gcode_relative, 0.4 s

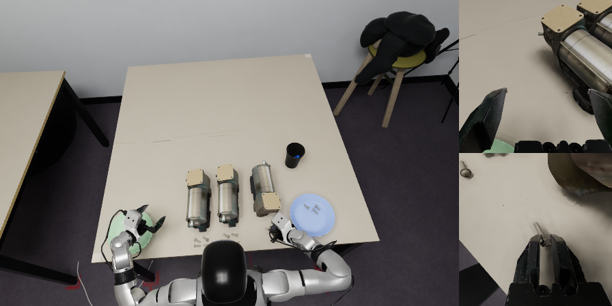R 229 -181 38, 48 48 -74, 70 -72 -1, 9. L 290 265 168, 76 -54 -35, -57 -82 2, 81. Camera -86 -8 1174, 52 -2 -85, -7 -100 -2

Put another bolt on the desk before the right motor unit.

T1 G91 G1 X-1.3 Y7.4 Z-7.2 A0.0 B0.3 C-0.5 S0.0
T2 G91 G1 X0.0 Y0.0 Z0.0 A0.0 B0.0 C0.0 S81.8
